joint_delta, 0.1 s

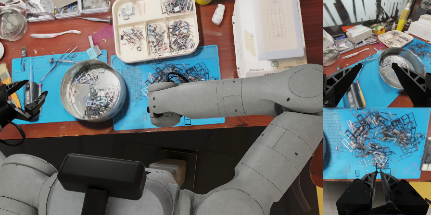R joints -10 -58 -24 -125 152 1 -72, 236 -41 63, 5 1 -100, 15 -99 0, 13. L joints 124 -80 -153 -121 2 30 -83, 252 400 176, 74 -31 -59, -38 -92 1, 82. Camera 135 -145 1019, 11 15 -98, 11 -98 -14

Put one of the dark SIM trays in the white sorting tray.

R498499506513494514506487
